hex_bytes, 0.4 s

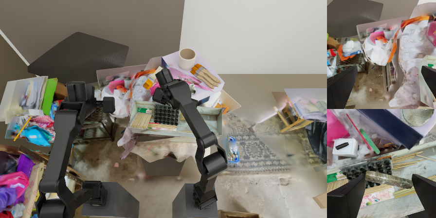R 68 720 458, 14 90 42, 93 2 -36, 57. L -275 674 439, 0 68 73, 100 1 -1, 86. Camera 864, 1 86 51, 100 -1 0

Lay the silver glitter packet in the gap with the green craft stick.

9FC601AEB7BD897AD5648800800800800800800000
